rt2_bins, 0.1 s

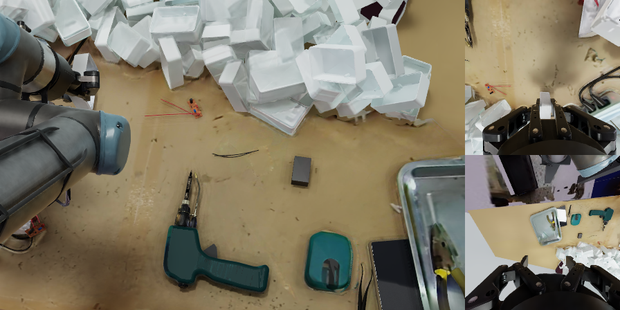R 375 -312 403, 46 1 -89, -1 100 1, 88. L 570 410 63, 36 -2 -93, -24 96 -11, 28. Camera 106 26 897, 44 10 -89, 23 -97 0

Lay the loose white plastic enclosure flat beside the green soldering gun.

0 128 128 128 128 128 128 0 125 125 134 118 128 121 255
